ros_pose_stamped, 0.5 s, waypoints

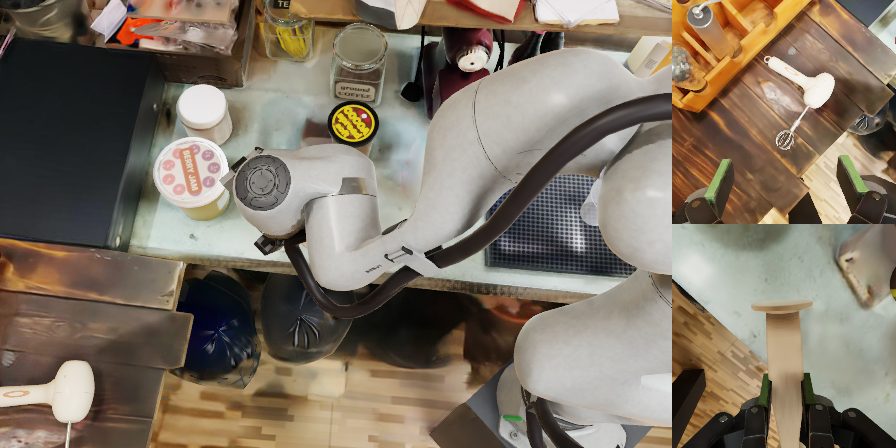R 479 -165 118, 13 -17 -98, 4 -98 18, 29. L 354 354 406, 50 0 -87, -1 -100 0, 91. Camera 145 32 1100, 28 -24 -93, -65 -76 0
right_pose: {position: {x: 0.4789, y: -0.1648, z: 0.1179}, orientation: {x: 0.994, y: 0.024, z: 0.061, w: 0.087}}
right_gripper: {position: 0.0287}
left_pose: {position: {x: 0.3537, y: 0.3543, z: 0.4057}, orientation: {x: 0.966, y: -0.005, z: 0.259, w: 0.001}}
left_gripper: {position: 0.0908}

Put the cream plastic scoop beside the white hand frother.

right_pose: {position: {x: 0.5324, y: -0.0024, z: 0.1792}, orientation: {x: 0.982, y: 0.161, z: 0.084, w: 0.041}}
right_gripper: {position: 0.0003}
